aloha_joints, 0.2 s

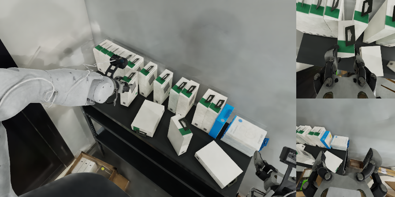R joints -52 -74 88 -121 -71 5 76, 557 -238 248, 95 14 -29, 15 -99 -1, 120. L joints -59 -66 90 -95 -73 6 3, 601 385 146, 75 11 -65, 15 -99 1, 38. Camera 163 -51 812, 51 36 -78, 58 -82 0
[-1.031, -1.151, 1.571, -1.654, -1.281, 0.103, 0.056, 0.31, -0.899, -1.300, 1.540, -2.106, -1.236, 0.084, 1.325, 1.00]

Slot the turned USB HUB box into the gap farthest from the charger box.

[-1.013, -1.152, 1.571, -1.617, -1.261, 0.073, 0.028, 0.20, -0.899, -1.300, 1.540, -2.106, -1.236, 0.084, 1.325, 1.00]
